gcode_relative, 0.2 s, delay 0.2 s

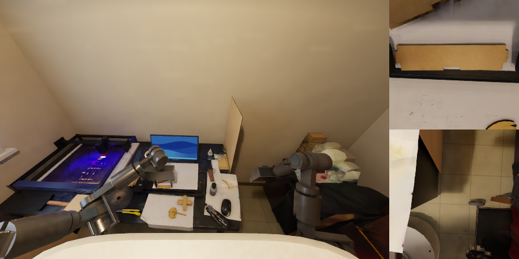R 468 -366 181, 35 0 -94, -1 -100 0, 94. L 515 202 55, 0 -1 -100, 0 -100 1, 94. Base. Camera 57 0 828, 81 0 -58, 0 -100 0

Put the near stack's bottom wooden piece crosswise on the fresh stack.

T2 G91 G1 X-0.5 Y2.1 Z-0.9 A0.1 B0.0 C0.0 S93.9
